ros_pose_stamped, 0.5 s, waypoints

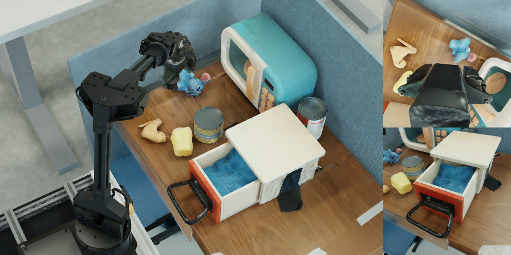R 293 236 116, 18 15 -97, 87 43 23, 51. Camera -142 -598 1175, 29 53 -80, 87 -48 0
pose: {position: {x: 0.2932, y: 0.2357, z: 0.1158}, orientation: {x: 0.521, y: 0.845, z: 0.111, w: 0.041}}
gripper: {position: 0.0510}

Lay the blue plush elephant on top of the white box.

pose: {position: {x: 0.3233, y: 0.2711, z: 0.0753}, orientation: {x: 0.460, y: 0.879, z: 0.110, w: 0.061}}
